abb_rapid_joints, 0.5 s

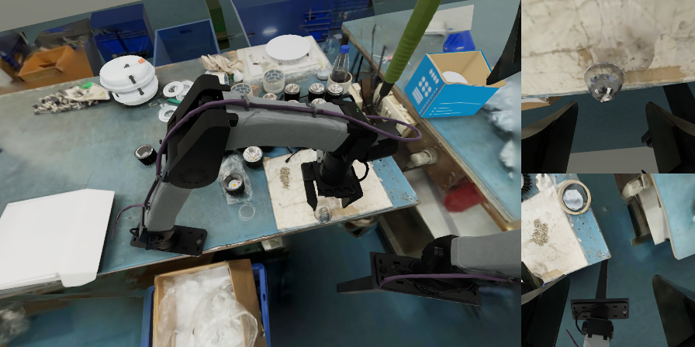R joints -12 84 111 -86 -5 -9, 275 -355 329, 51 -1 -86, -3 -100 0, 87. L joints -67 127 104 -66 -1 -79, 136 -97 57, 2 -1 -100, 21 -98 2, 71. Camera -89 0 571, 49 15 -86, 16 -98 -8
T_ROB_R: MoveAbsJ [-11.9,84.4,110.9,-86.3,-5.4,-8.7], vmax, fine, tool0;
T_ROB_R: g_MoveTo 87.0;
T_ROB_L: MoveAbsJ [-67.3,127.4,104.3,-65.8,-0.7,-79.2], vmax, fine, tool0;
T_ROB_L: g_MoveTo 70.5;

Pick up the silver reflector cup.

T_ROB_L: MoveAbsJ [-67.5,127.7,104.6,-67.7,-0.3,-79.4], vmax, fine, tool0;
T_ROB_L: g_MoveTo 69.4;
